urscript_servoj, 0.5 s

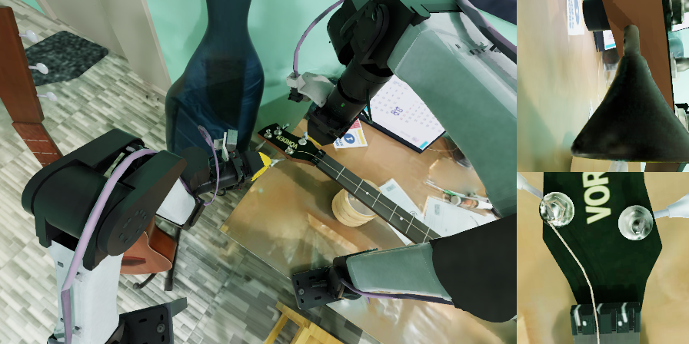R joints 0 90 84 -80 -2 -39, 287 -227 174, 7 3 -100, 63 -78 2, 20. L joints -36 130 41 84 43 -84, 292 -126 58, 17 -98 -6, -3 -7 100, 7. Camera 60 -3 564, 38 -18 -91, -21 -97 10
servoj([-0.0021, 1.5681, 1.4625, -1.3929, -0.0309, -0.6823]) # right
rq_move(200) # right
servoj([-0.6340, 2.2669, 0.7162, 1.4589, 0.7589, -1.4687]) # left
rq_move(235) # left

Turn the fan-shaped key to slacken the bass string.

servoj([0.0080, 1.5788, 1.4637, -1.4291, -0.0246, -0.6890]) # right
rq_move(201) # right
servoj([-0.6425, 2.2906, 0.7310, 1.4879, 0.7727, -1.9870]) # left
rq_move(248) # left
